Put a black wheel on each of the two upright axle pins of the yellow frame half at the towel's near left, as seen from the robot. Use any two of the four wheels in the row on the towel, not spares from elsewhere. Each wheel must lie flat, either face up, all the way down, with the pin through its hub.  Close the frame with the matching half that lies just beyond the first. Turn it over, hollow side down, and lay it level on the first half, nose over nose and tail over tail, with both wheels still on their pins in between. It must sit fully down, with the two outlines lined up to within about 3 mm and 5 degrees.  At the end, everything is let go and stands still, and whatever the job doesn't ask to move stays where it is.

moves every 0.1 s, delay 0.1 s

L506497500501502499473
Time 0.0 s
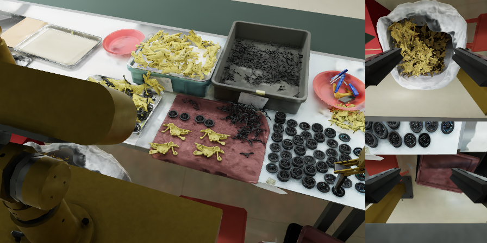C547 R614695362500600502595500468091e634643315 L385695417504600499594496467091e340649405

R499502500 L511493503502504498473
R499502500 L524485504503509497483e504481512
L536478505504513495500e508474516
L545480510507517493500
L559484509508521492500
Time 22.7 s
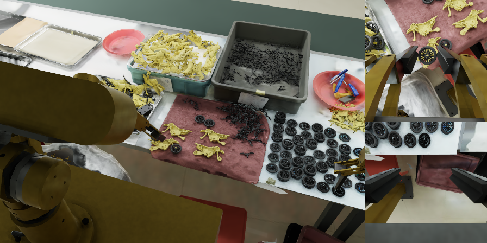C547 R614695362500600502595500468091e634643315 L475706427538587532565499424038e383660398

L493510495
L495513499
L496511500
L497508500
L499504500
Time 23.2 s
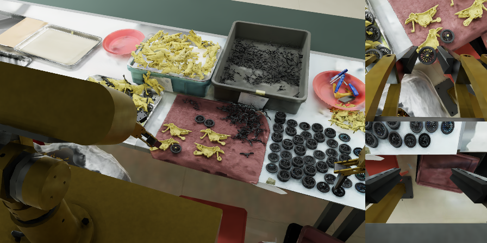C547 R614695362500600502595500468091e634643315 L472710425538587532565499424038e379663397

hold
hold
hold
L499505501
L498511501
L498508501
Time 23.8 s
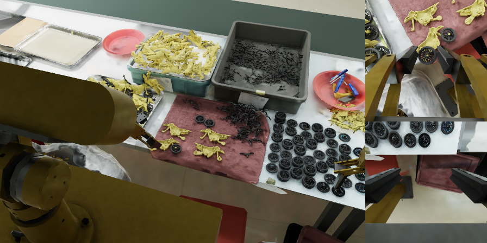C547 R614695362500600502595500468091e634643315 L472712425538587532565499424038e378664396

L498503500
hold
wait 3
L500503501
L500506501
L499504500
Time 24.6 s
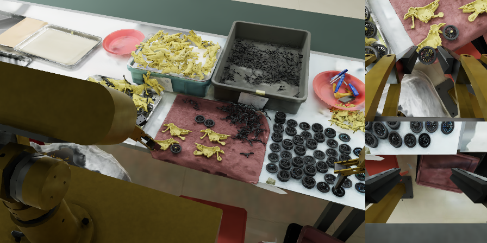C547 R614695362500600502595500468091e634643315 L471715426538587532565499424038e377665395

hold
hold
hold
L500502500
L499504499
L499503499
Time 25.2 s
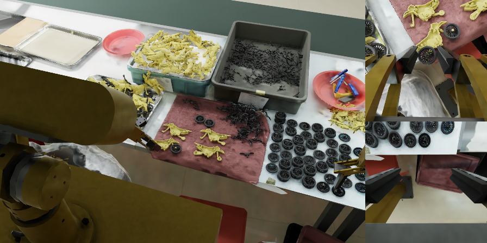C547 R614695362500600502595500468091e634643315 L471716426538587532565500424038e377665395

hold
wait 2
L500501500
L500503500
L500503500
L500503500
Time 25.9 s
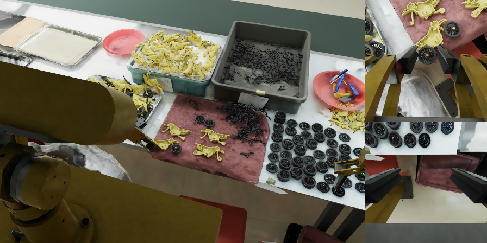C547 R614695362500600502595500468091e634643315 L471717425538587532565499424038e376666395

L500502500500500500514
L500501500500500500508
hold
hold
hold
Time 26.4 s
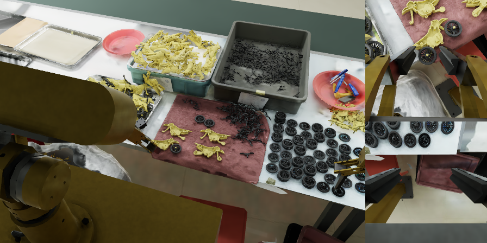C547 R614695362500600502595500468091e634643315 L471717425538587532565499424047e376666395

hold
L500497500
L500493500
L501486501500500500480
L502480501500500500480
L508481504500505500489
L513485507500509500500
L519489513500514501500
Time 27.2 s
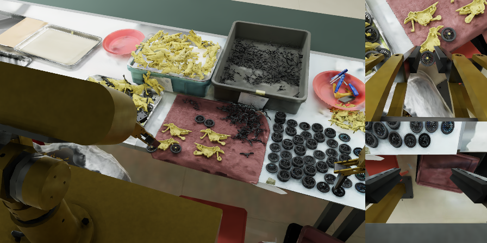C547 R614695362500600502595500468091e634643315 L472711426538587530561500421026e379661398

L525493517499519502500
L529493523499522502500
L533492525499525503500
L534492525499524503500
L535491523499523502500
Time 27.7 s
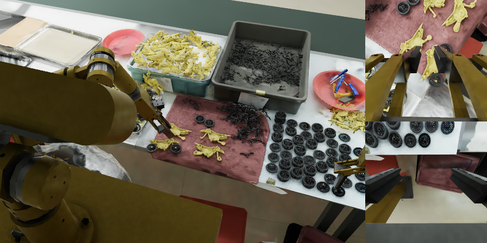C547 R614695362500600502595500468091e634643315 L487709435542590510521501402026e387647406

L529492520499519502500
L525493515499515502500
L518498509500510501500
L513503504500505500500
L506507501
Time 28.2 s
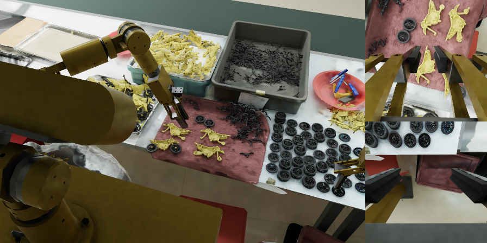C547 R614695362500600502595500468091e634643315 L499707443541591496491500400026e407629405

L503505498
L501503498
hold
hold
hold
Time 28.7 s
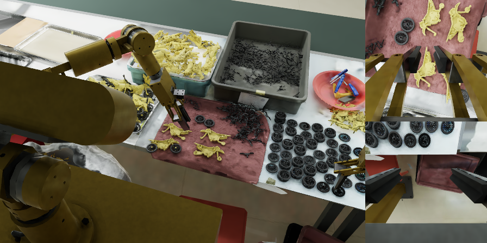C547 R614695362500600502595500468091e634643315 L501710443541591495489499401026e410628403

L500502500
L500504500
L500509500
L500514500
L500516500
L500516499
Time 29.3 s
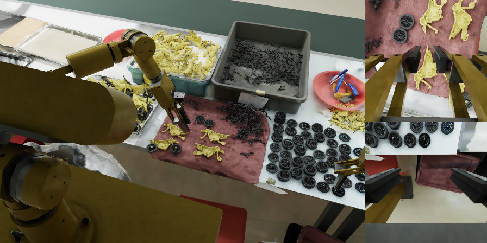C547 R614695362500600502595500468091e634643315 L501714444541591495489500401026e411629403

L500511499
L500507499
L500503499
hold
hold
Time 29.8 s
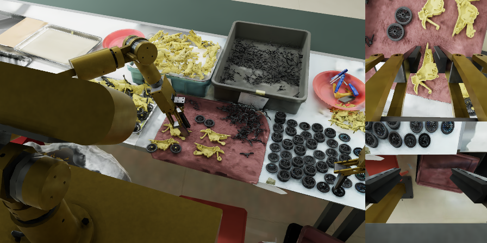C547 R614695362500600502595500468091e634643315 L501718443541591495489500401026e412630401

hold
hold
L500499500500500500482
L500500500500500500482
L500500500500500500490
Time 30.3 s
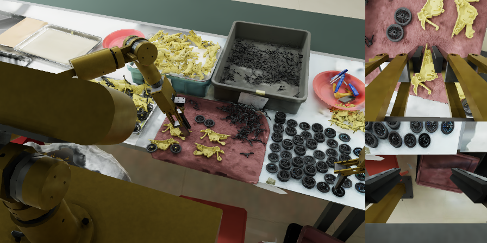C547 R614695362500600502595500468091e634643315 L501718443541591495489500401016e412630401

L500500500500500500494
L500500500500500500494
L500500500500500500494
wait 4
L500497500
L500493500
R497499503500501502476 L500486501499499500490
R493497506501501503476e508489497 L500479501
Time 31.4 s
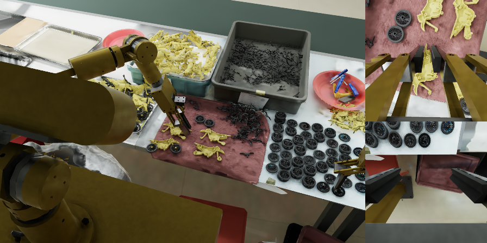C547 R613695362500600501595501468087e634643315 L501716443541591495489499401014e412630402

R484494514502503507484e507487500 L502475503497496497490
R480490520502504510500 L503474504494493495490
R467487529503505514500 L502478506490489492490
R458484536505507518500 L504480507488486490490
R454482540505508520500e489501511 L502483509485482488490
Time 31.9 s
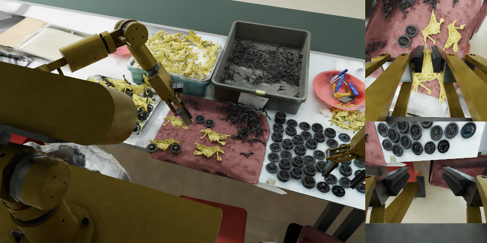C547 R601690373481598507590520461066e633641318 L502704444550586490502487401014e406628406

R453483541505508521500e488503510 L504483509482480486490
R454482540505508520500 L501485510481480486490
R452482540504508521500 L502484510481480486490
R451482540505507521500 L501485510482480486490
R451483540505507521500 L501486509481479487490
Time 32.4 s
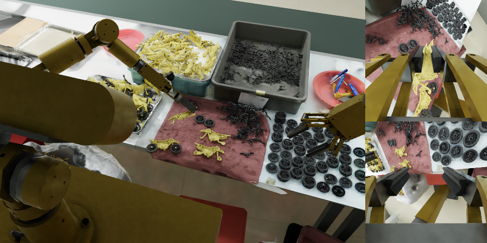C547 R576680397448582523568556453066e625645324 L506694448575565487529450418015e391639409

R452484539504507521500 L501487508481479487490
R451483539504508521500 L502487508482480486490
R451483539504508521500 L501488507482480486490
R451484538504507521500 L501488506482480486490
R452484537504507520500 L502488505482481486490
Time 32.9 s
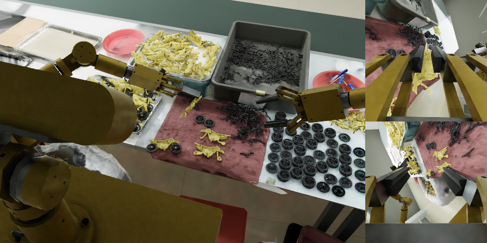C547 R554671417427557538537579452066e612654327 L509684452591542499537420454015e376655405

R454485536504507519500 L503489505481481487490
R458489531504505516500 L504488504482481487490
R461493526502504513500 L504487504482480486490
R466498521501502508500 L505488502483481487490
R470501516501501505500 L506489500484483488490
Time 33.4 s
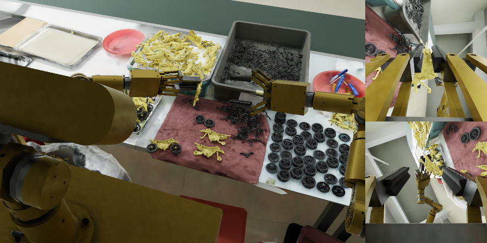C547 R531664438419528551503590456066e593662329 L510675459593521529520402504016e371672389

R477501512 L507489498486487489490
R482503508 L507491497489489491490
R489502506 L505494498492493494490
R493501504 L506496496495496496490
R496500502 L502498500498498498490
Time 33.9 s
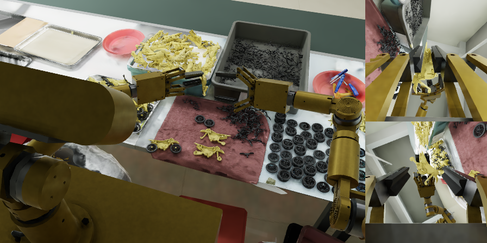C547 R522665443418524552499590457066e586661331 L512669460588514546502403526016e385681371

L502499498e499500500
hold
hold
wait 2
R498501501
R496502502
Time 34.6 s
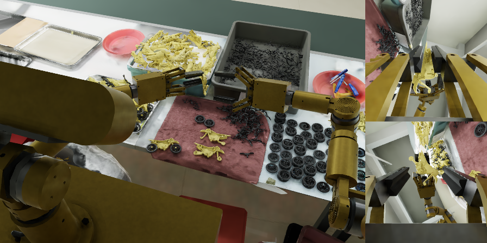C547 R521665444418524552499590457066e585661331 L512669459588514546501404527016e386681369

R491503505
R487505507500499500500
R486505507
R486504507
R489502505500499501500
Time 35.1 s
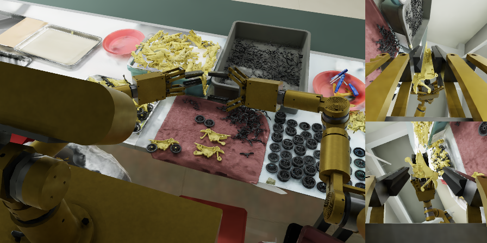C547 R516668447418525552500590457066e582659333 L512669460588514546501404527016e386681369

R493501503
R497500502
hold
hold
hold
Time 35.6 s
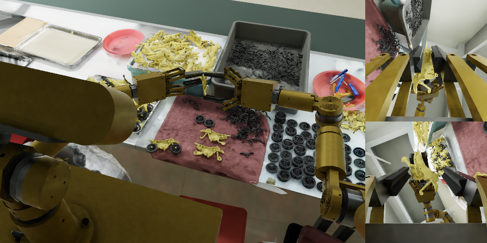C547 R513669448417524551499590456066e581657334 L512669460588514546500404527016e386681369

R500500500500500500479
R500500500500500500479
R500500500500500500486
R500500500500500500492
R500500500500500500492
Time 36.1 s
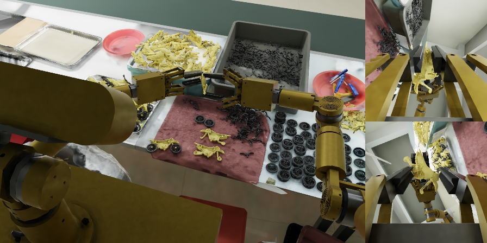C547 R513668449418524551499590457053e581657335 L512670460587514547501404528016e386681369

R500500500500500500492
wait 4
L500500500500500500514
L500500500500500500511
L500501499500500500508
L500500500
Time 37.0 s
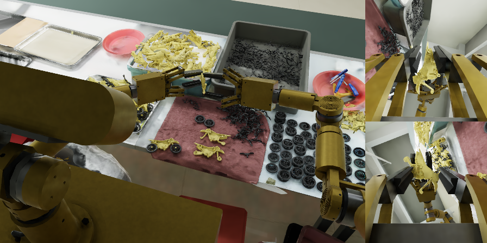C547 R513668449417524551499590457052e581657335 L512670460587514546501404527025e386682369

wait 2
L496500498
L492499496
R499501499501499499490 L480496492
R499502499502498498490 L470494489
R497506499505496496490 L464490494
